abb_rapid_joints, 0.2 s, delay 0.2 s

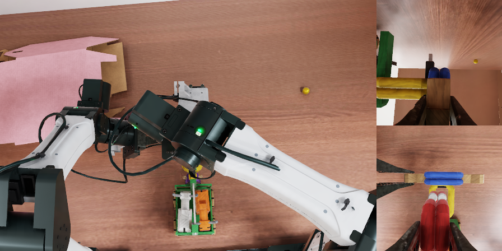R joints 53 98 97 -76 15 55, 245 13 237, 33 2 -94, -5 -100 -3, 24. L joints -7 100 55 -36 56 -100, 289 74 108, -2 -83 -55, 100 -2 0, 16. Camera 38 20 909, 33 -1 -94, -7 -100 -1
T_ROB_R: MoveAbsJ [53.0,97.7,97.2,-76.4,15.2,55.3], vmax, fine, tool0;
T_ROB_R: g_MoveTo 23.8;
T_ROB_L: MoveAbsJ [-6.8,100.3,54.8,-35.8,56.0,-99.7], vmax, fine, tool0;
T_ROB_L: g_MoveTo 16.0;

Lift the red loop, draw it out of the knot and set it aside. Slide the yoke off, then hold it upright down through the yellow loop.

T_ROB_R: MoveAbsJ [52.6,99.3,96.9,-76.4,16.3,54.5], vmax, fine, tool0;
T_ROB_R: g_MoveTo 21.5;
T_ROB_L: g_MoveTo 14.7;
